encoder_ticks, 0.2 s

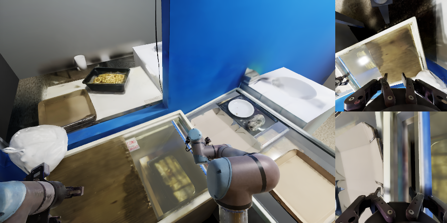R joints 82 -51 98 -155 -111 -22, 705 -361 261, 24 -39 -89, -14 89 -43, 87. L joints 72 -118 112 -108 -85 -8, 417 333 642, 42 -5 -91, 13 99 1, 47. Camera 105 52 1262, 71 -18 -68, -25 -97 0
2986,1470,3163,286,789,1803,87,2870,704,3324,821,1078,1953,47

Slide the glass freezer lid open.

3034,1452,3182,306,797,1852,87,2884,834,3290,750,1039,2059,24
